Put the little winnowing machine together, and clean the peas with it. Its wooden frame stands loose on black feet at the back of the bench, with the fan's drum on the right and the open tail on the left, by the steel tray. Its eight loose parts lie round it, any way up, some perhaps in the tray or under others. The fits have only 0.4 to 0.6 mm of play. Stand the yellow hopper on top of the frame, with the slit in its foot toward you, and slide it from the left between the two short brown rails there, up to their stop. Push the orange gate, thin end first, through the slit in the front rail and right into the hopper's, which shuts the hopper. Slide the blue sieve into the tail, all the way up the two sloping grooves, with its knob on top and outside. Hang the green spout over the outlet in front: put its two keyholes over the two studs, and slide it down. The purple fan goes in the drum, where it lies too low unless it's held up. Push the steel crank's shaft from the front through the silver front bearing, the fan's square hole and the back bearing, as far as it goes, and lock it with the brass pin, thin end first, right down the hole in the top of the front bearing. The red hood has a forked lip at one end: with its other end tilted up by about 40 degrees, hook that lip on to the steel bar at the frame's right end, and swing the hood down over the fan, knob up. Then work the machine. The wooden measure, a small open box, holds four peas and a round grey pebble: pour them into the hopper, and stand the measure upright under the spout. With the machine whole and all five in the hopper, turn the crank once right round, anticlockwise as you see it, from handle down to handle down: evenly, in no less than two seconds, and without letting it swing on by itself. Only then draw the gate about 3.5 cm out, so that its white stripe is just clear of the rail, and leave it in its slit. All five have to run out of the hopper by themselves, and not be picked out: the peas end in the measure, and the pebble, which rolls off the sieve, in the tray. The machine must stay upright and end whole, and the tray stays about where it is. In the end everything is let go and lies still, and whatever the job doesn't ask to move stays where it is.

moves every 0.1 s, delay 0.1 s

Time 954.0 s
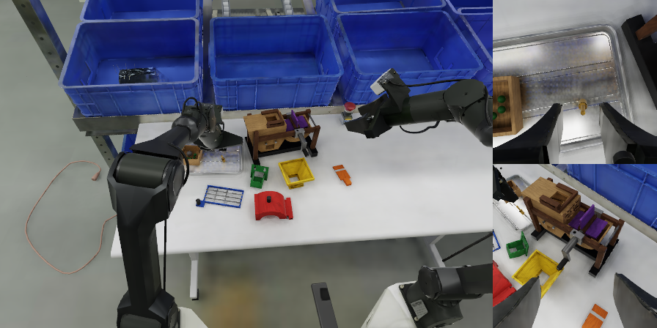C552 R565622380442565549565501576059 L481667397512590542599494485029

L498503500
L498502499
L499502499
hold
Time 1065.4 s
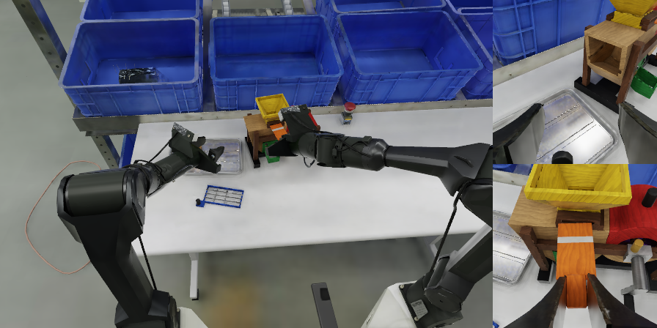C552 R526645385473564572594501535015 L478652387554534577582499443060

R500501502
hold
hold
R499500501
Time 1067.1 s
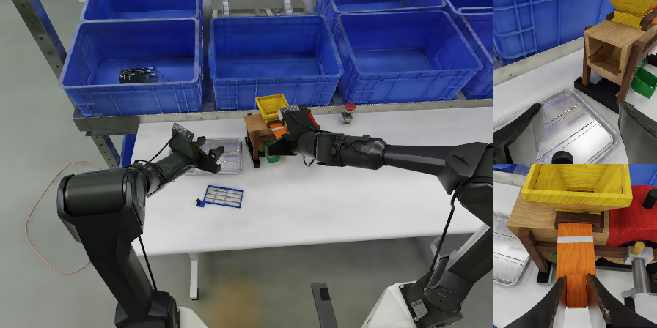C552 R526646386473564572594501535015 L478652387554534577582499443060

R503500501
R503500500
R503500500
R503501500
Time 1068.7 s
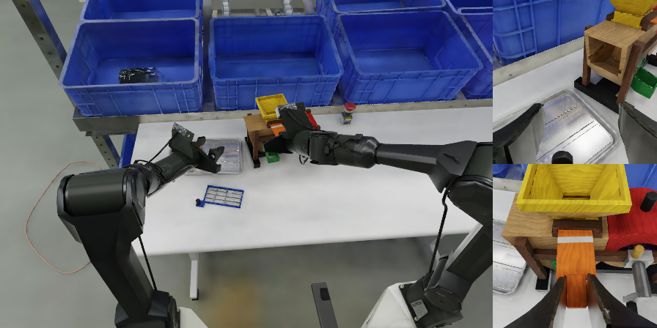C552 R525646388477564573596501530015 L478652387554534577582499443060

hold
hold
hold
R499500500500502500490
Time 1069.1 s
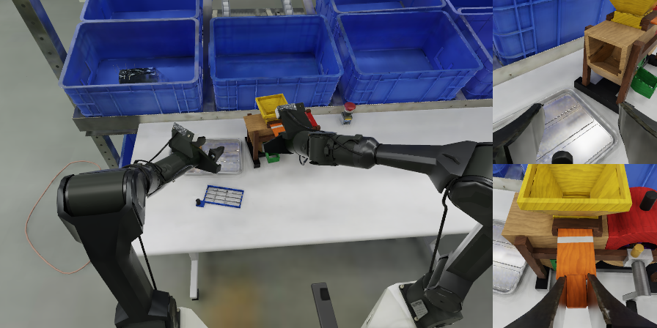C552 R525646387477564573596501529015 L478652387554534577582499443060

R497500500500504500490
R497500501500505500490
R497500502500505500490
R497499503
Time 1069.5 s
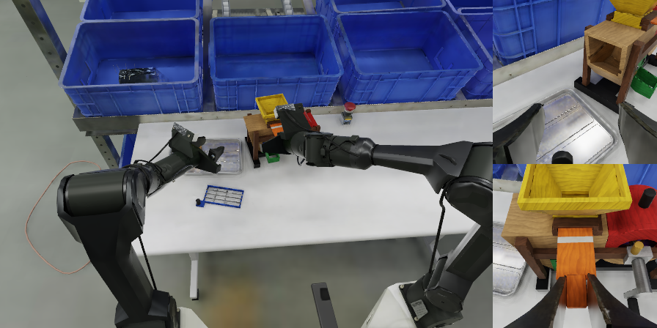C552 R525646387480564574597501525015 L478652387554534577582499443060

R497499505
R497499506
R497499507
R497500508
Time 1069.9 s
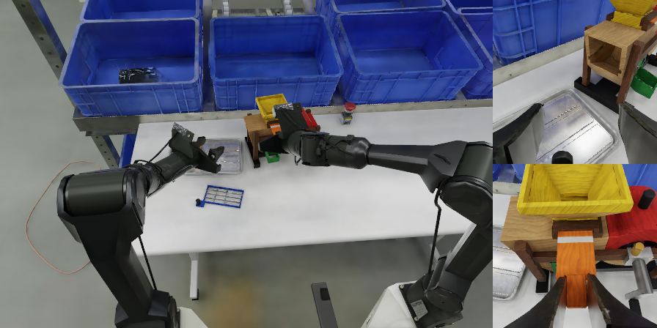C552 R524646388482564575597500523015 L478652387554534577582499443060

R498500510
R499500508
R499500506
R500500504
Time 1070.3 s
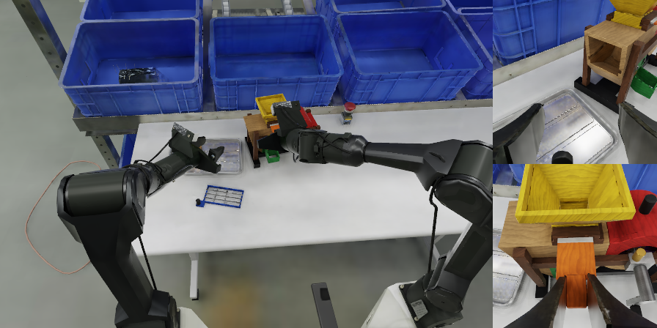C552 R524646390483564575597500522015 L478652387554534577582499443060

R500500504
R500500503
R500500503
R500500503
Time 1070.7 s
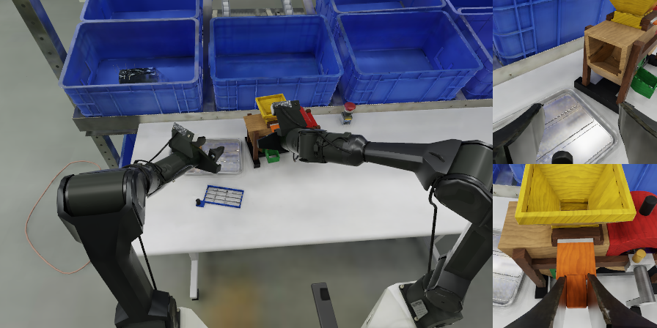C552 R523646390483564575597500523015 L478652387554534577582499443060

R500500502
hold
hold
hold
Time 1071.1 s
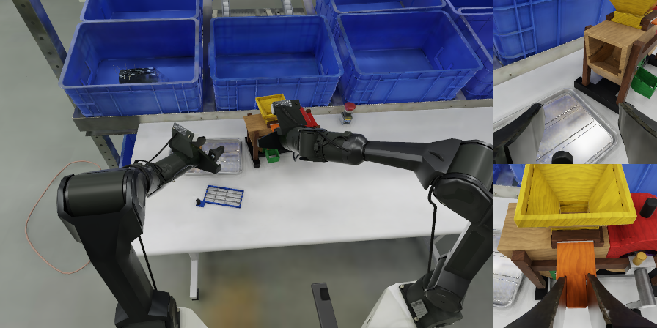C552 R523646391482564575597500523015 L478652387554534577582499443060

R499500503
R499500506500499500490
R498500509
R497500510
R497500511
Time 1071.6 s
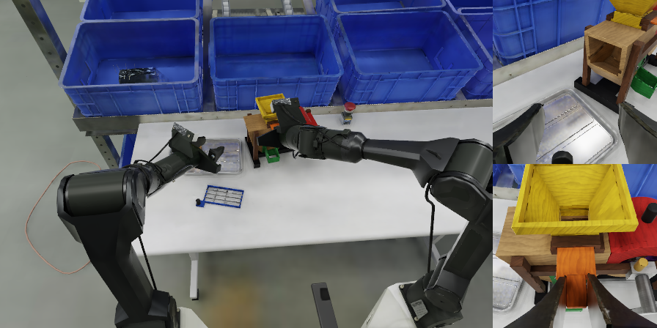C552 R523646393482564574597500524015 L478652387554534577582499443060

R497500510
R498501509
R498501508
R498501507
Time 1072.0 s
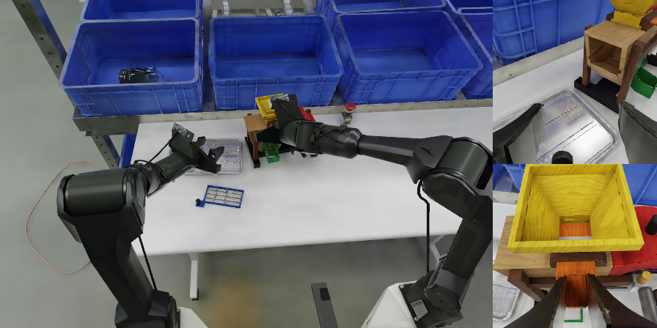C552 R522646396482564574597500524015 L478652387554534577582499443060

R498501506
R498501505
R499501504
R499501503
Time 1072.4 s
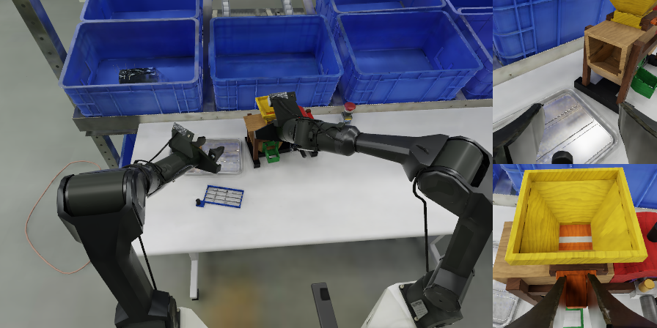C552 R522646398482564574597500524015 L478652387554534577582499443060

R499501503
R499501503
R499501503
R499501503
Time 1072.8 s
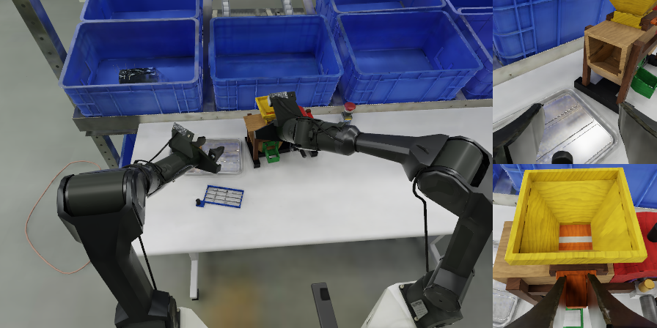C552 R522646398482565574597500524015 L478652387554534577582499443060

R499501502
R499501502
R499501502
R499501502
R499501502
R499501502
R499501502
R499501502
R499501502500500500514 L496506492498501502500
R499501502500500501513 L493513483496501504500
R499501502500500500510 L488525467493504509492
L486531455490507513492
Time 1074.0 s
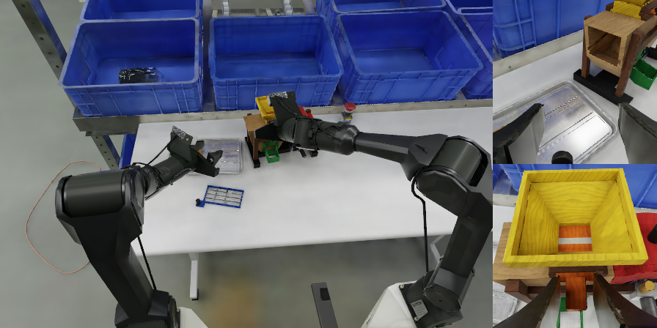C552 R522646398482565574597500523026 L477655384554537575582498442058

L481537447488508515480
L478541443486508515484
R502493491 L477538448487504511491
R504486482 L478534454487502509500
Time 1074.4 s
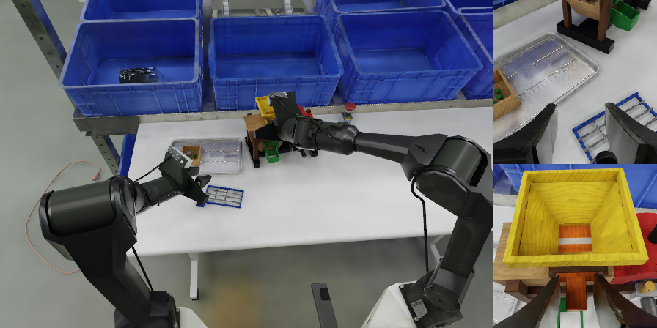C552 R522646398482565574597500523026 L471664367554553566576502436037

R510487474496496496500 L481527463489499506500
R514486467492493492500 L483524470490498505500
R521484466488485489518 L487519478492497503500
R527483466484480488518 L489516483493497502500
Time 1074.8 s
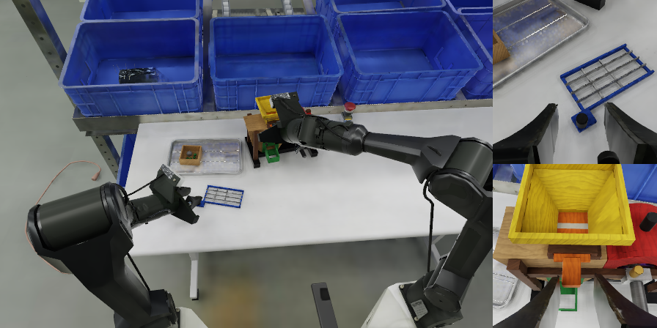C552 R524644393482570570596496529030 L466671356551561561576500435037

R531480471485477492525 L493513488495498501500
R531476475487476497517 L496511492496499501500
R528471479492475503509 L498509494496500501500
R527470481495474506500 L499508494496500501500
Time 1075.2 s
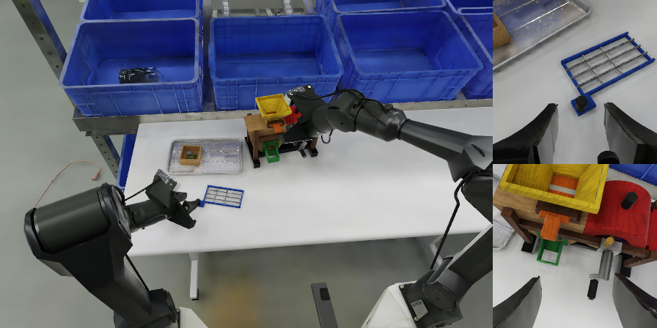C552 R536638386475582552586494550058 L464672354550562560578499437037

R526469483500475510500 L499508495496500501500
R525469484504475513500 L499508495497500501500
R528470487508480515500 L499507496
R530471489511484517500 L499506497
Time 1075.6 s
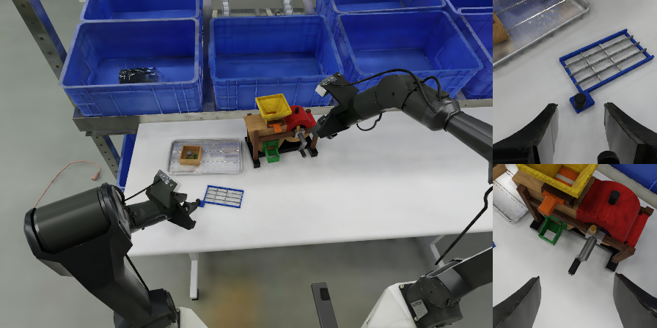C552 R549629383458580542570499571059 L464673353550563559577499437037

R529477491511491516500 L499505498
R527482493510496514500 L500503499
R519489494506500512500 L500502499
R513494494502502511500
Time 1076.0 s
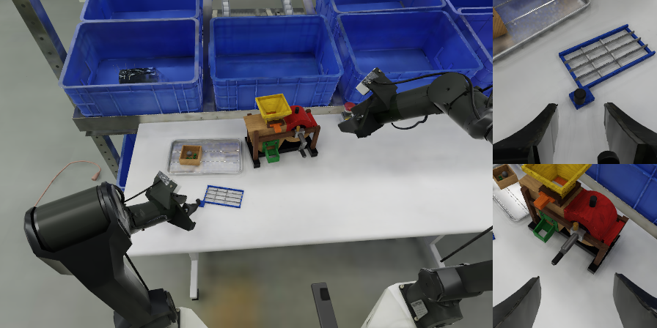C552 R563623382447570547563496577059 L463674353549564559578498437037

R501495494500501510500
R492495495498500510500
R487495495498499510500
R486495496498500510500
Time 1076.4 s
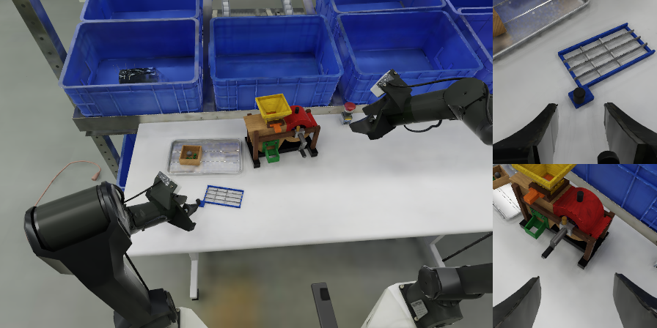C552 R568623381447568550564494576059 L463674353549565558577498437037

R486495496498500510500
R486495496497500510500
R487495497498500509500
R489496498498500507500
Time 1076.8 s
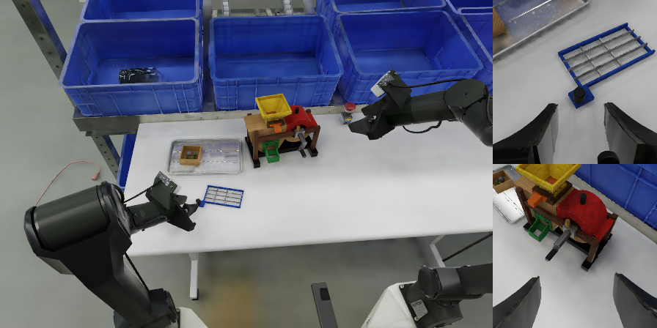C552 R567623381445567550565497576059 L463674353549565558577498437037

R492497498499500505500
R495498499
R497500499
hold
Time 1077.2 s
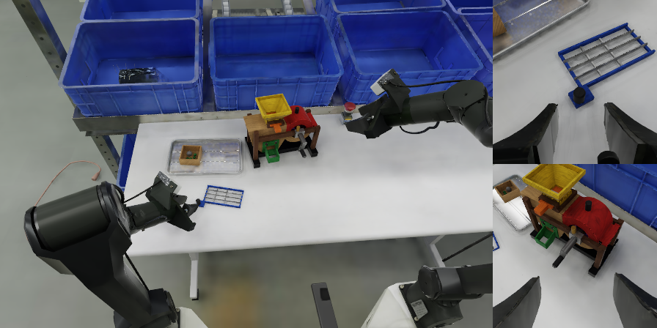C552 R565622380442564549565501576059 L463674353549565558577498437037

hold
hold
hold
L503503503502500500500
L505507505504501501500
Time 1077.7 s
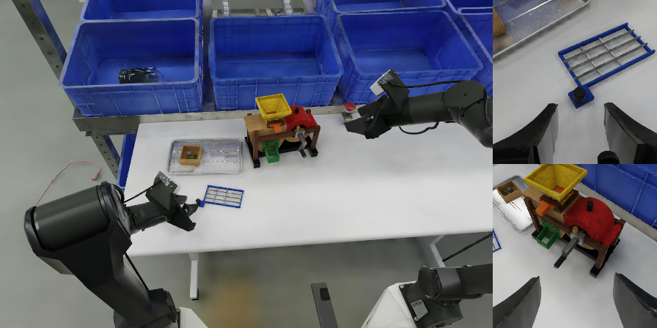C552 R565622380441564549565501576059 L463674353549565558577498437037

L506509509503501501500
L508508512
L509507512
L507506513
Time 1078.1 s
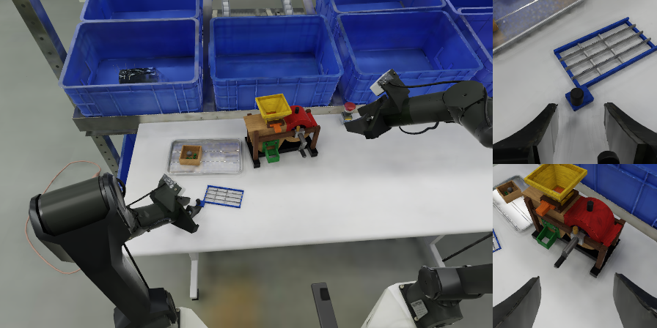C552 R565622380441564549565501576059 L465678354550564558577499436037

L505503512
L503501511
L502499509
L501498507
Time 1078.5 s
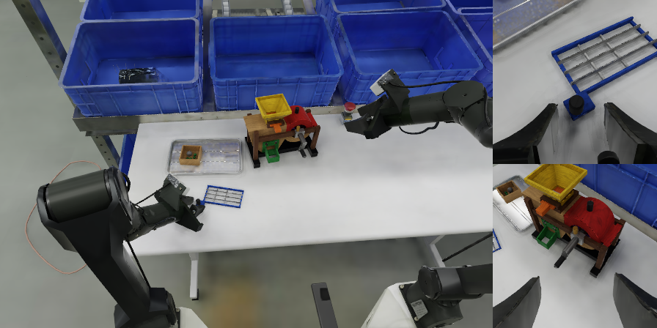C552 R565622380441564549565501576059 L467680356549564558577499436037

L501497506
L501496505
L501496505
L501496505
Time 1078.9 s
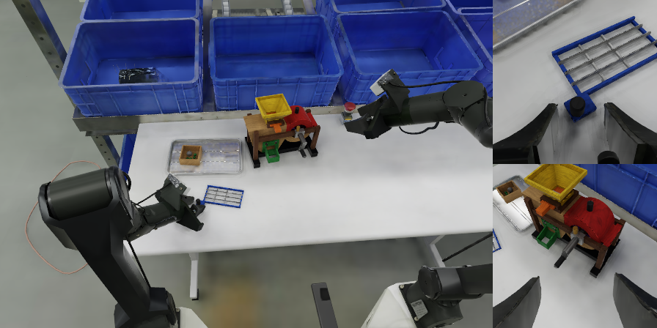C552 R565622380441564549565501576059 L467681356549564558577499436037

L500496504
L500497503
L500498502
L500498501
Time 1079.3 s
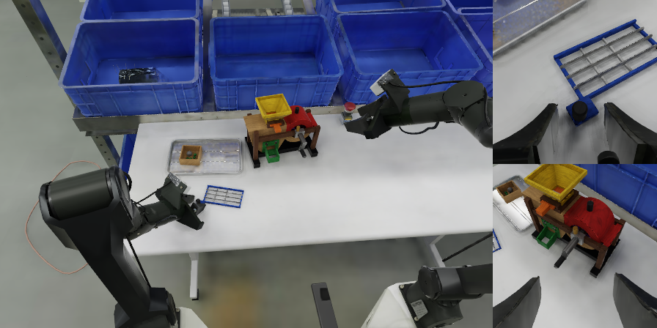C552 R565622380441564549565501576059 L467680357549564559577500436037

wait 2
L500498501
L501498502
L501498502501500500464
L501499501500500499464
L500499500500499499478
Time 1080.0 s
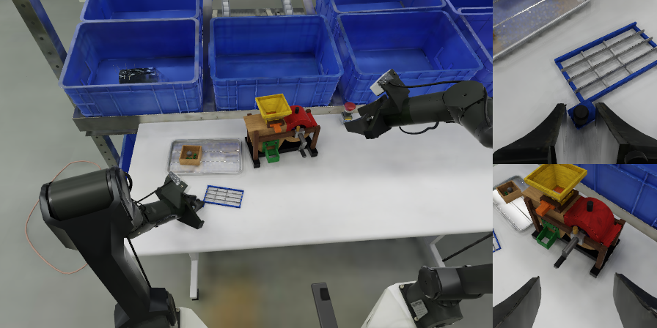C552 R565622380441564549565501576059 L467680358549564559577501436017

L501499500500499499490
L501500500500500499490
L501500500500500499490
L501492499
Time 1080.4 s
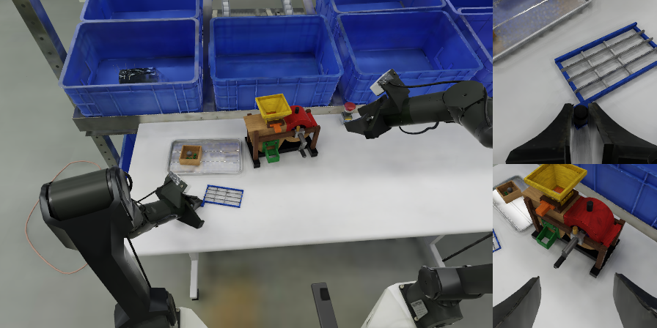C552 R565622380441564549565501576059 L467680358549564560577501436011

L501484499499500500490
L496480504498489497490
L491481510496479495490
L487484514494467490490
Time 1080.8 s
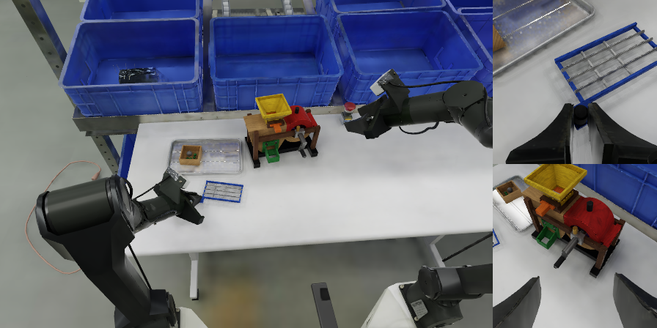C552 R565622380441564549565501576059 L467674359547563562580500440011

L484485515492458485490
L492485518494464484490
L500484521496472485490
L508485532500486490490
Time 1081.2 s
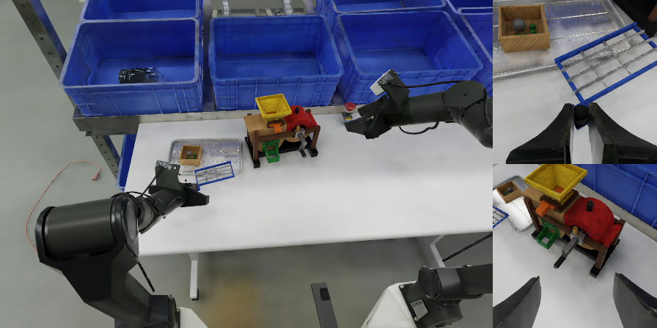C552 R565622380441564549565501576059 L464669364529562573596485475011

L513483543504495495490
L511487547505500498490
L508493545504501500490
L505497536503500500490
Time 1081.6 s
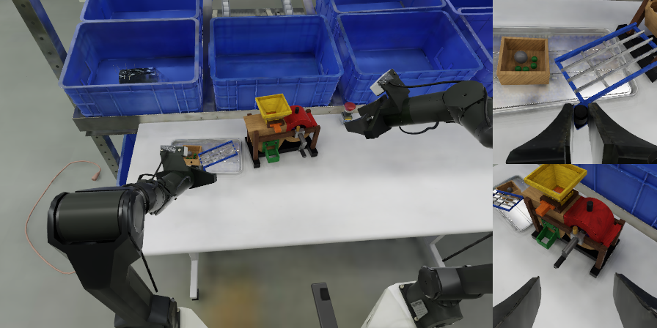C552 R565622380441564549565501576059 L468665377527558577596480481011

L506497529502498500490
L511497518502500501490
L517496511502502501490
L513495506502502501490
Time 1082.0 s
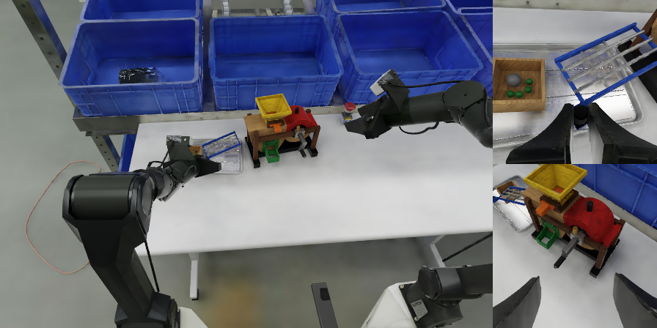C552 R565622380441564549565501576059 L471666385527557578596479482011

L507495504
L501495504
L500495504
L500495504
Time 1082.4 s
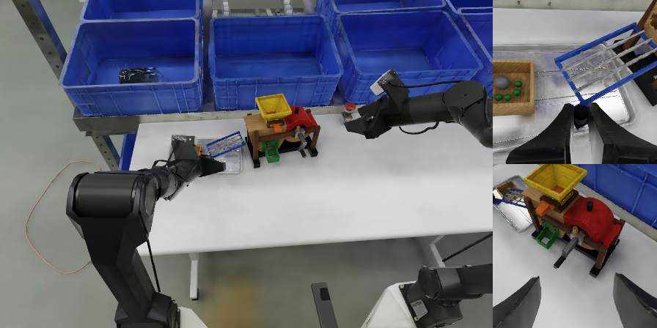C552 R565622380441564549565501576059 L473666385528557578596479481011

L500494504
L500495503
L500497502
L500498500
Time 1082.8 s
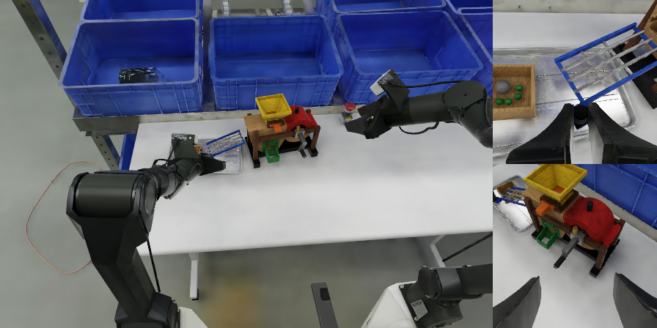C552 R565622380441564549565501576059 L473665386527556578596480481011

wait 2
L502498500
L504497500501501500490
L506497501
L507497502
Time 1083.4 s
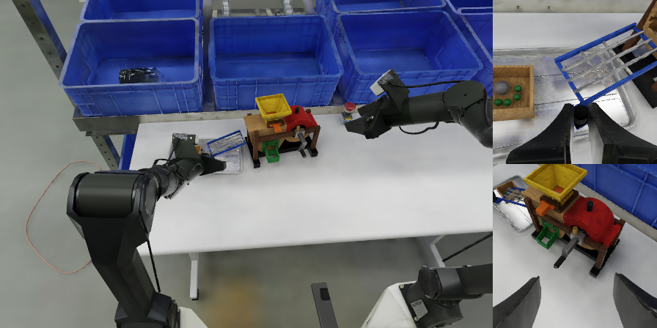C552 R565622380441564549565501576059 L473665386528556578596481480011

L507497502
L506498502
L504499501
L502499501
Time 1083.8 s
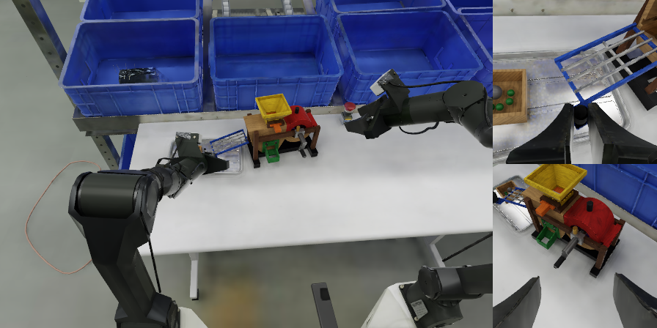C552 R565622380441564549565501576059 L476664387528556578596481479011

hold
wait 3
L502500501500500498490
L504500501499499497490
L505499501
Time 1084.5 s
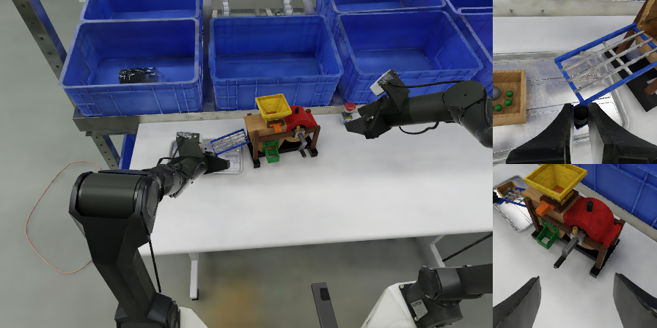C552 R565622380441564549565501576059 L476664387528555578596481479011

L505500501
L503501501
L503501500
L503500499
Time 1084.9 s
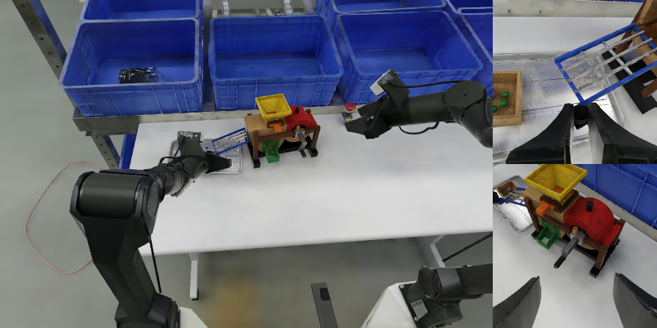C552 R565622380441564549565501576059 L477664387528556578596479480011

L503500498
L503500497
L503500497
L503500497
